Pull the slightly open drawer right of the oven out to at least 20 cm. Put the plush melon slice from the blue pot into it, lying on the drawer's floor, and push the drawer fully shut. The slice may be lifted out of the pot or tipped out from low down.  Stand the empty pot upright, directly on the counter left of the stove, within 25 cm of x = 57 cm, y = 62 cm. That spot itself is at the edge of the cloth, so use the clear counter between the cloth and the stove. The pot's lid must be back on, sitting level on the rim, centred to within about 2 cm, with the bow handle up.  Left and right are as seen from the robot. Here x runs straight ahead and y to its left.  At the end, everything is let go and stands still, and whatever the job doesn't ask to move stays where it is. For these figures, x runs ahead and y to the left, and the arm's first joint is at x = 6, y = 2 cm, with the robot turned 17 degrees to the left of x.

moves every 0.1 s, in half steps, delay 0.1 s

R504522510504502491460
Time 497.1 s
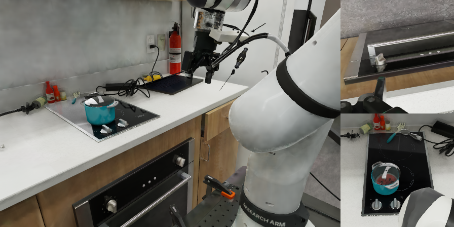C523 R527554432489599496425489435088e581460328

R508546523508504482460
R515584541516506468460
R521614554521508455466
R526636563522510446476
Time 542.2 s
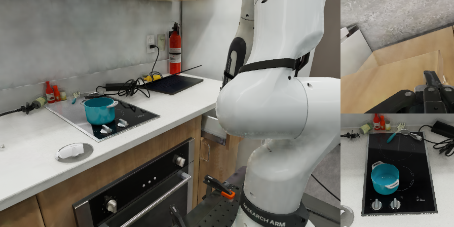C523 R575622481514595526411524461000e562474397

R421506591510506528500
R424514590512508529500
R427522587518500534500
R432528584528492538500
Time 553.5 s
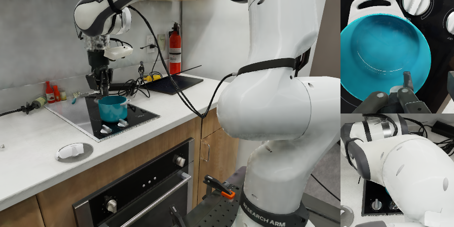C523 R440571455499600500471499404040e538473391

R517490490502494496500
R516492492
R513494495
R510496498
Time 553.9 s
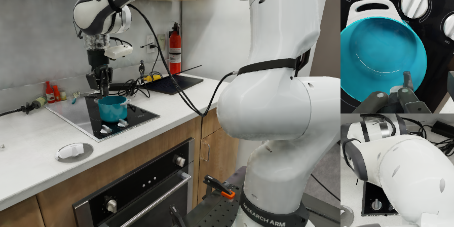C523 R441570454500600500473500404040e538472390

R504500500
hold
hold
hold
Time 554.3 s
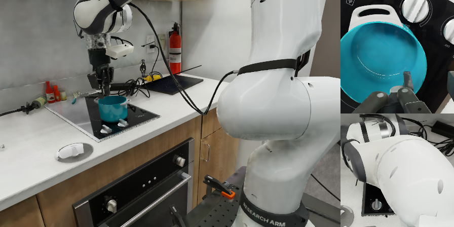C523 R442569453501600501474501404040e539471389

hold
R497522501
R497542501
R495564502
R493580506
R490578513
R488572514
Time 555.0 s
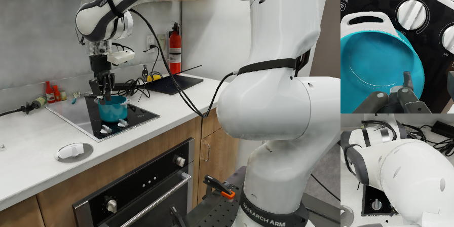C523 R444576452501600498474499403040e538472390

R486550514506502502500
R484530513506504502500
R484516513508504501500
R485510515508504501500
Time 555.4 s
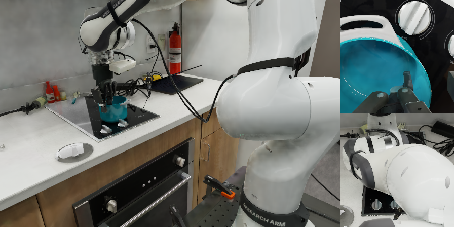C523 R444582452501600497475497403040e538474393

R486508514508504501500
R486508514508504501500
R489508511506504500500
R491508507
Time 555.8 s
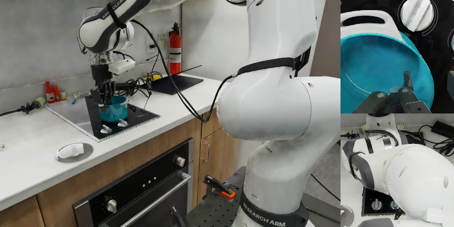C523 R443583453501600499474500403040e538475393

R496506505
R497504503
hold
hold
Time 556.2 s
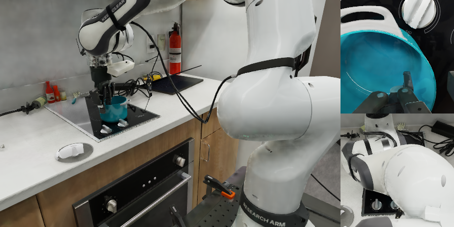C523 R442584453501600501473501404040e537475393

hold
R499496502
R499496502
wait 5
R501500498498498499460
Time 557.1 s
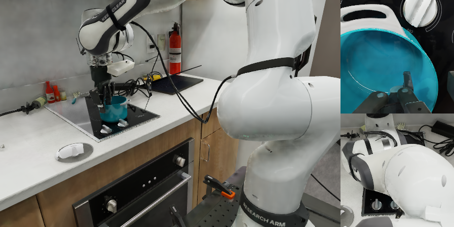C523 R442583454500600501473501404040e537475393

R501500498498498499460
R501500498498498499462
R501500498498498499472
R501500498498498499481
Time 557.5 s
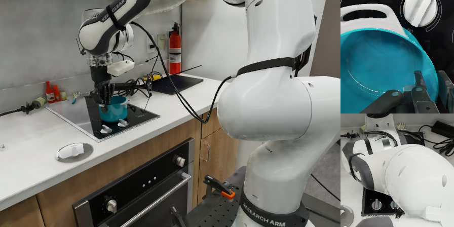C523 R442584454500600501473501404014e537475394

R501500498498498499491
R502502496498498499494
R500504494498498499495
R500504494500498500495
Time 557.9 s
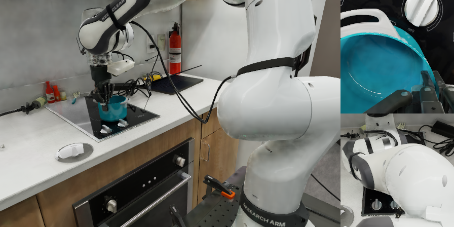C523 R442583454501600501473501404006e537475394

R500504496
R500504496
R502504496
R502504496
R502480496
R500458496
R480442476
R460430462
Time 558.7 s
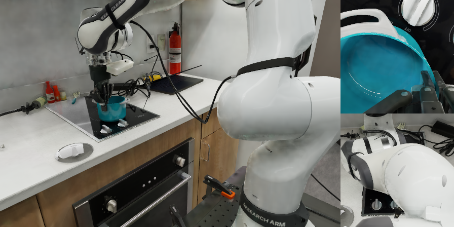C523 R441582453501600500475500403006e537475393

R439436444
R424450432502506501495
R417464424503508499495
R415472423503508499495
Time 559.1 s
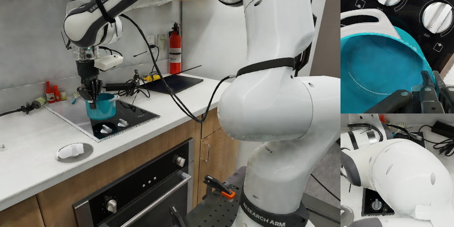C523 R432577444500600500477500403006e534475392

R413478429502508501495
R410482434502508501495
R410486441502510501495e443520487
R409488443503510499495e438526487
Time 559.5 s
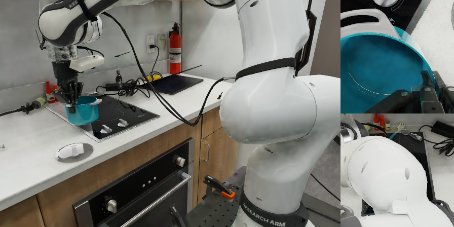C523 R419576429500600499477499403006e527476389

R406488444504510500495
R405486441504508500495
R405486443504508500495
R406486446504508500495
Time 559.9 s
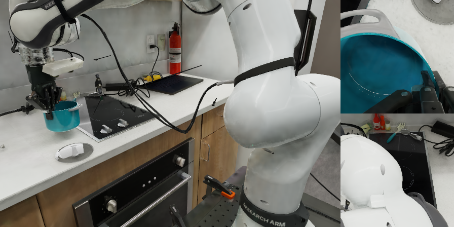C523 R406576416501600498477499403006e519480387

R407492448504510500495
R408498451504510500495
R424516468504510502495
R440534484504508502495
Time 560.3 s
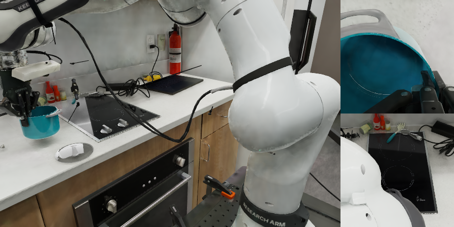C523 R394576404501600498477499403006e510486385

R462540504504508500495
R476536516506508502495e474522494
R483524521506508502495e484512491
R483510521507508505495
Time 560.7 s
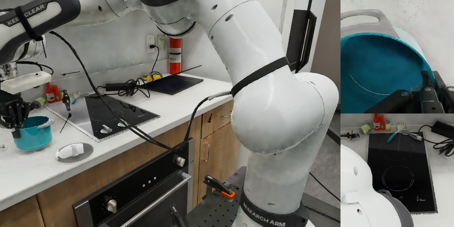C523 R390584401502600498477499403006e505491385

R487506516505508504495
R489506515505508504495
R489506515503508503495
R489506515503508503495
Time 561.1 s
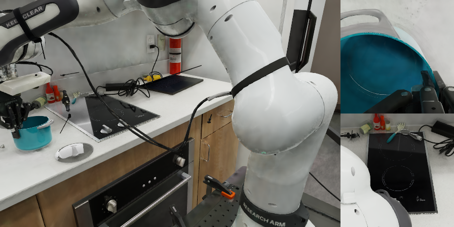C523 R389584402502600499477500403006e504491385

R489506515503508503495
R490506513503508503495
R490506513503508503495
R490506513503508503495
R490504513503508503537
R490504513503508503537
R490504513503508503535
R490498509502506505526
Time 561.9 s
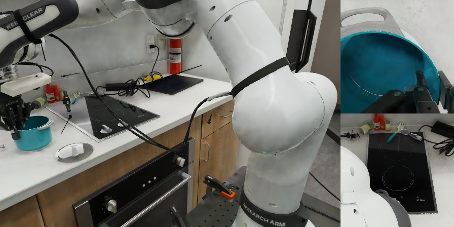C523 R389585403502600500476500403021e504492385

R490466502501504503517
R494436500501502503508
R512418498500512500500
R534408497501520498500
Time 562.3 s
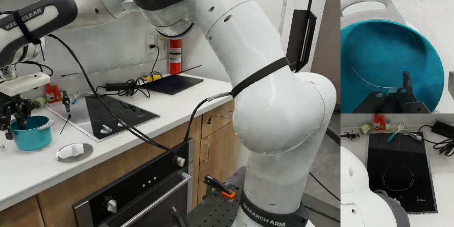C523 R386583404499600500473500404042e503491384

R558424496500536496500
R575444497500548494500
R591468495500558494500
R602484495501562492500
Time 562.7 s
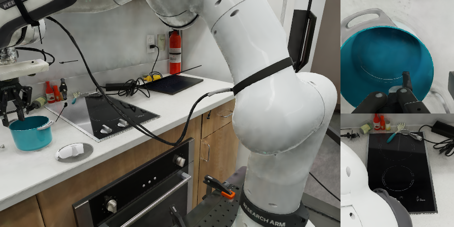C523 R389573404498600499455498411042e507486382

R604492494502562494500
R604496494504562495500
R606500494504564495500
R607502493503564497500
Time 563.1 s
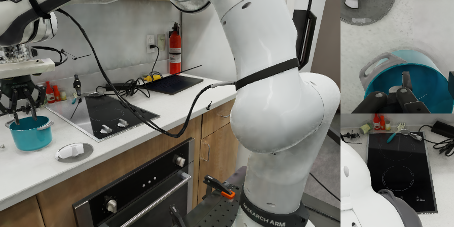C523 R399572404500600498429498429042e514478380

R619512491505552498500
R631522492505540498500
R638534490506524496500
R641542489506512496500
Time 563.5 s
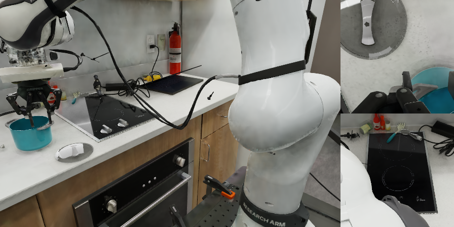C523 R410575404500600498413499450042e521471376

R626542490505506498500
R611538488
R583522489
R558508490503496497500
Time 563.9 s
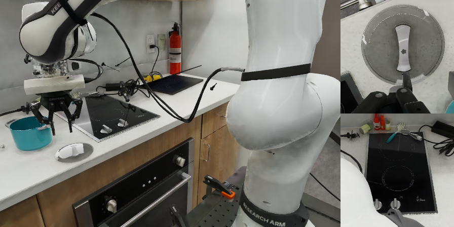C523 R424582403500600498410499456042e528466371

R538496492503494499500
R527494492503494499500
R525494493503492499500
R524496495503492499500
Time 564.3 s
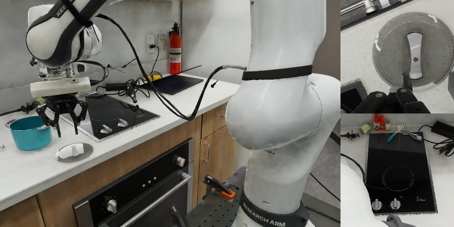C523 R428583403501600499410500456042e530464369

R520496493503494499500
R515496495
R507496494
R502498496
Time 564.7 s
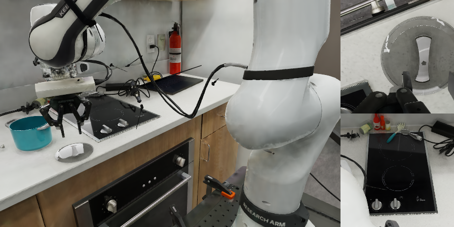C523 R431582403501600500411501454042e531463367

R497500497
R496502500
R496502500
R496502500
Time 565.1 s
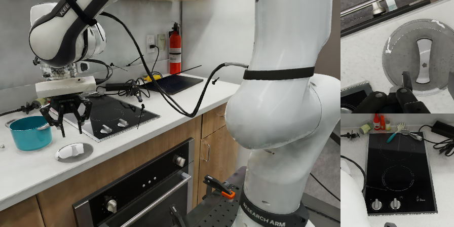C523 R431582402501600501411501454042e532463366

R496502500
R496502500
R496502500
R496502500
R496502500
R496502500
R496502500
R496502500
R496502500
R496500500
R496498500
R497498501
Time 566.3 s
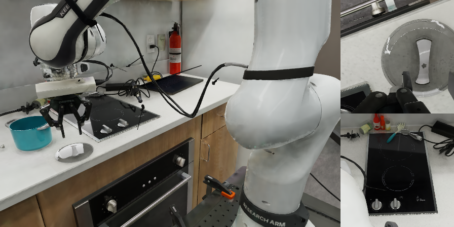C523 R431582402501600500411501454042e532463367

hold
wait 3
R503524499
R503548499500496500500
R503564499
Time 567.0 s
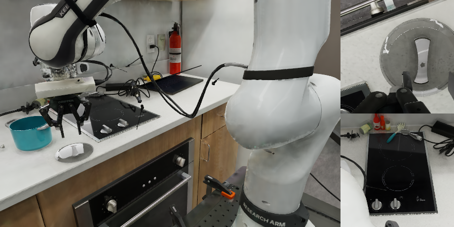C523 R430583402501600500411501454042e531463368

R504574502
R506564502
R507552505
R507532505
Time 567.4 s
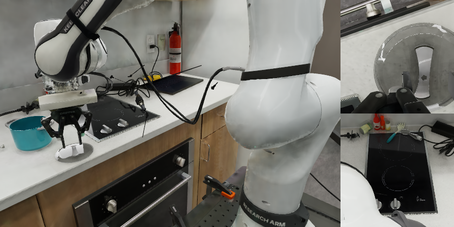C523 R430592401501600498413499451042e528466372

R507516505
R507506505507502499500
R507502505507502499500
R508502506507502499500
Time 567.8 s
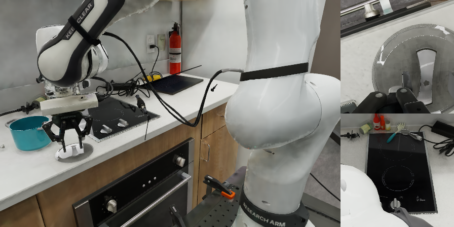C523 R430594401501600497413499451042e527467374

R508502506507502499500
R507502505
R507500503
R508500501
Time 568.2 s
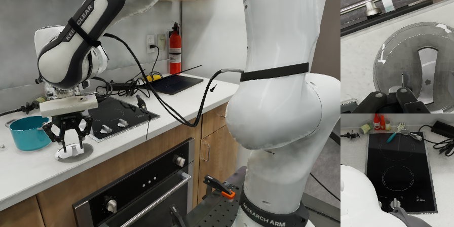C523 R430595402501600499412501452042e527467374

R508498501
R506496500
R504496500
R503496499
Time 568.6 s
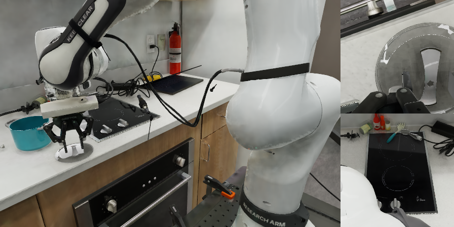C523 R430595402501600500412501452042e527467373

hold
hold
hold
hold
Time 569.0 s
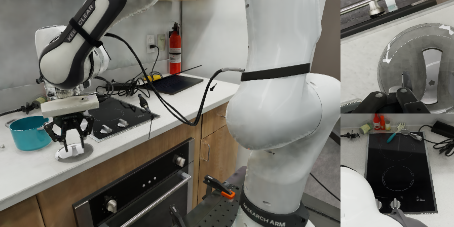C523 R431595402501600501412501452042e528467372

hold
R498502499497500501460
R498502499497500501460
R498502499497500501460
R498502499497500501470
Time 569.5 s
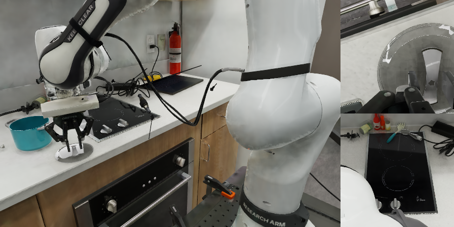C523 R431595402501600501412501452025e528467372

R498502499497500501479
R499502497498500499488
R499502497498500499488
R499502497498500499488
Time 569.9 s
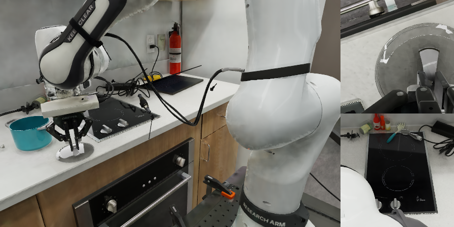C523 R431595402501600501412501452012e528467372

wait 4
R500478500
R500456500
R500420500
R503386503
R500360504
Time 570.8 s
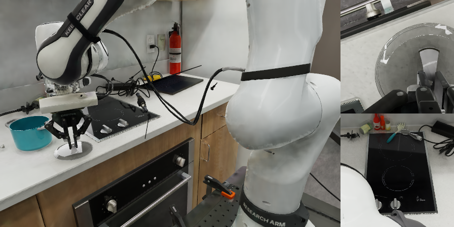C523 R430591402500600498412499453012e529466371

R500350504
R470376514
R442406524
R412446535
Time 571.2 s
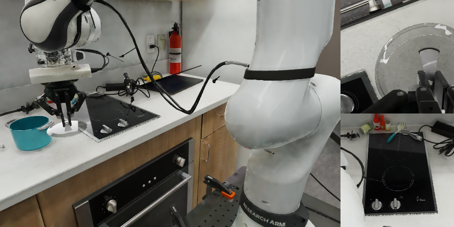C523 R427572403500600500412500453012e532463365

R391480543
R375502550
R367514553
R369516554
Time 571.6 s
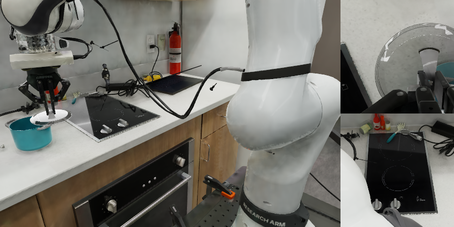C523 R414566406499600500413499451012e526468372

R374514554502504496490
R393518549502504496490
R411522543503506497490
R440526534504506495490
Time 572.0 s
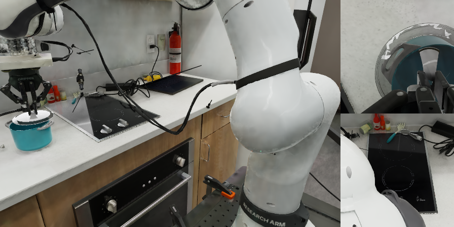C523 R398569411499600498413498450012e513479381

R462528528504506495490
R480524522507504494490
R492518520507504494490
R497508518509504495490
